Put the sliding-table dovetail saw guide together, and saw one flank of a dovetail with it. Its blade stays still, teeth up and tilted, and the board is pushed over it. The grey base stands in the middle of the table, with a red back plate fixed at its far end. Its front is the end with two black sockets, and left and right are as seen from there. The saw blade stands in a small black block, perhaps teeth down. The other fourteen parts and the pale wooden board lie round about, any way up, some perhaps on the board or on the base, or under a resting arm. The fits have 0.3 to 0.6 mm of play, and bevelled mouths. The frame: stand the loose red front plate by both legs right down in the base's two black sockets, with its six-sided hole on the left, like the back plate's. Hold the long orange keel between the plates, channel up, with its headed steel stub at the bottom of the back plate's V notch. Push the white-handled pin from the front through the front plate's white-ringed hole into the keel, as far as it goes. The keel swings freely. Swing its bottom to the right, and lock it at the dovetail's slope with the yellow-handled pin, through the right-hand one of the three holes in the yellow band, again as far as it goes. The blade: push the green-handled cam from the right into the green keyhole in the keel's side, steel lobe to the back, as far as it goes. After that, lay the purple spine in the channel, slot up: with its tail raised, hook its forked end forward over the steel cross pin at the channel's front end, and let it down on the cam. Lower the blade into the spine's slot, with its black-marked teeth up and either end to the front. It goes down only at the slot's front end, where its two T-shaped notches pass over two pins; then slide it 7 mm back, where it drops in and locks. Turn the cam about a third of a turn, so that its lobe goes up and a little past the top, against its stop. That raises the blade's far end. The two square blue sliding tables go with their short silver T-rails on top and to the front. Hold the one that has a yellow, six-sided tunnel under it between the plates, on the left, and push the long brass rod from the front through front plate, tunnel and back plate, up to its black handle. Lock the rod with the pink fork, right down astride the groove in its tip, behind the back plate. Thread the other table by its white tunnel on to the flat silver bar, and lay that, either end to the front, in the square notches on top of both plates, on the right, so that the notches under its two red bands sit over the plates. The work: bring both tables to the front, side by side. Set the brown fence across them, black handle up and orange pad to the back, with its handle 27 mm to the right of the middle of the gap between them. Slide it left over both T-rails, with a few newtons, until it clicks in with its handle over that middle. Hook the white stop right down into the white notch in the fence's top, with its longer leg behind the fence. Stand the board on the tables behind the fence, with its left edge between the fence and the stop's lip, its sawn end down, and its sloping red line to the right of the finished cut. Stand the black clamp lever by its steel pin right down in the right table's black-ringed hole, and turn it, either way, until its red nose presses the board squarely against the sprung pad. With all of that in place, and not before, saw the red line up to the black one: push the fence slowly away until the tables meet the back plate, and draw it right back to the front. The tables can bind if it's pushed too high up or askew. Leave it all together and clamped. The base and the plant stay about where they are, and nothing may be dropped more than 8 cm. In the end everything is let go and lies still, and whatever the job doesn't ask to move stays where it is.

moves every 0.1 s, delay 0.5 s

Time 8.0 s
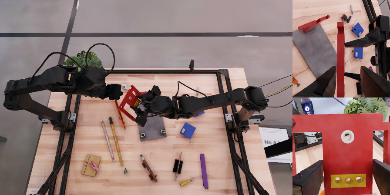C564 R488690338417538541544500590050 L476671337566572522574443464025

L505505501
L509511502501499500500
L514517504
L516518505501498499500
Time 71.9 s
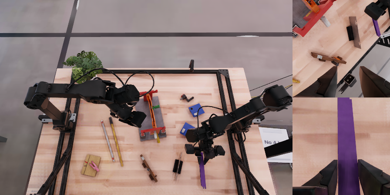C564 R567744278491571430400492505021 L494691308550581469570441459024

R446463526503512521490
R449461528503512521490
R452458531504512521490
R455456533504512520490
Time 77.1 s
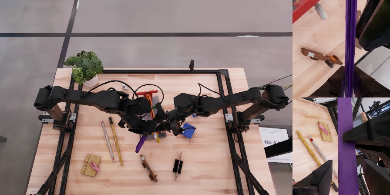C564 R507701310414534463453419535031 L501702302547581466575443466008

R529484525470528485500 L503503507502496503493
R533486526470530486500 L505503515504492505493
R538488526470531488500 L509507535508481510493
R541487525469532489500 L511510550511473513493
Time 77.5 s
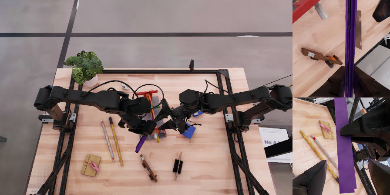C564 R513698313413536466452425544044 L501702302547581466575443466008

R540491523473530492500 L509518558514470514493
R537493520476527495500 L506524559515471513493
R527496513484518497500 L502528554514474511493
R517497509490512498500 L500529550513476509493
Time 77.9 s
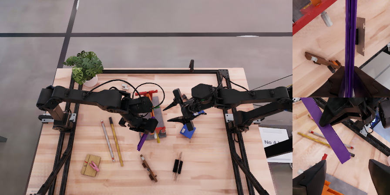C564 R524692323411544486466459585045 L503703306545585473580448470008

R508498504496505500500 L498525540511481507493
R503498501 L496520532510485506493
L499515517505492503493
L503514506502497501493
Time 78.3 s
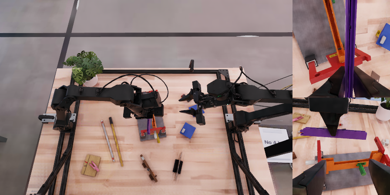C564 R539689332415552504502494600045 L505711329533594506595468496008

L503509501
L502506500
L501503500
hold
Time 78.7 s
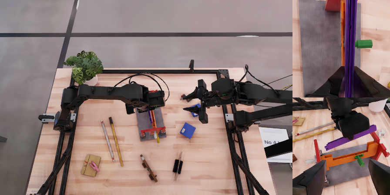C564 R542688333415553508509501600045 L504720344519594527596476515008

hold
hold
hold
hold
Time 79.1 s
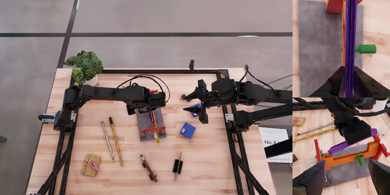C564 R542688333415553507509501600045 L505724344519594528596476517008

hold
L500502501
L501503502499500499493
L501503502
L501503502499501499493
L501503501
L501503500
L501503499
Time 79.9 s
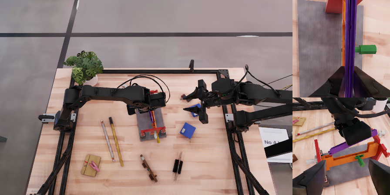C564 R542688333415553507509501600045 L505724344519594528596476517008

L501504500
L501503500
L501504500
L501504500
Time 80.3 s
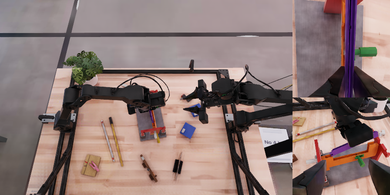C564 R542688333415553507509501600045 L505726345520594527595475516008

L501504500
L501504500
L502503500
L501503499
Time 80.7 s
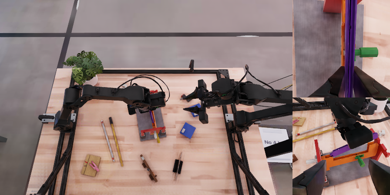C564 R542688333415553507509501600045 L506727345520594527595475516008

L501504500
L501504500
L501504499
L501502499
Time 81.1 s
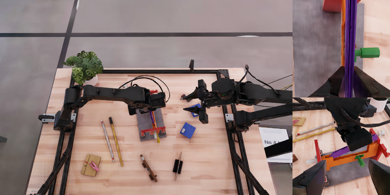C564 R542688333415553507509501600045 L506729346520594527595475516008

L501502498
L501502497
L501502495
L501502495
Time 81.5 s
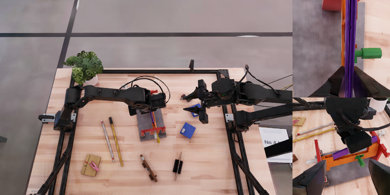C564 R542688333415553507509501600045 L507730346520594527595475516008

L501501497
L501501497
L501500496
L501500496
